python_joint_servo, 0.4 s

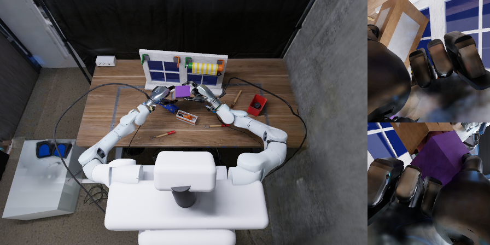R joints -5 -51 -88 -81 8 43 -36, 546 17 279, 2 98 -17, -89 -6 -45, 58, tips -29 -128 246, -28 -202 247, -5 -142 145, 20 -138 143, 37 -147 131. L joints 37 55 44 -100 22 -8 12, 588 72 176, 27 -67 -69, 92 -2 38, 50, tips -46 138 233, -48 201 231, -20 155 132, 0 156 130, 15 166 116. Camera -180 -10 1308, 46 2 -89, 2 -100 -2
right.servo_j([-0.083, -0.884, -1.532, -1.420, 0.134, 0.754, -0.633])
right.gripper.move(0.058)
right.move_thumb(-0.029, -0.128, 0.246)
right.move_index(-0.028, -0.202, 0.247)
right.move_middle(-0.005, -0.142, 0.145)
right.move_ring(0.020, -0.138, 0.143)
right.move_little(0.037, -0.147, 0.131)
left.servo_j([0.644, 0.965, 0.762, -1.747, 0.377, -0.138, 0.210])
left.gripper.move(0.050)
left.move_thumb(-0.046, 0.138, 0.233)
left.move_index(-0.048, 0.201, 0.231)
left.move_middle(-0.020, 0.155, 0.132)
left.move_ring(0.000, 0.156, 0.130)
left.move_little(0.015, 0.166, 0.116)

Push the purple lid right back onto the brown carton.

right.servo_j([-0.072, -0.963, -1.532, -1.539, 0.151, 0.691, -0.609])
right.gripper.move(0.036)
right.move_ring(0.021, -0.138, 0.143)
left.servo_j([0.643, 0.964, 0.763, -1.744, 0.377, -0.144, 0.215])
left.gripper.move(0.030)
left.move_thumb(-0.046, 0.137, 0.233)
left.move_index(-0.049, 0.202, 0.231)
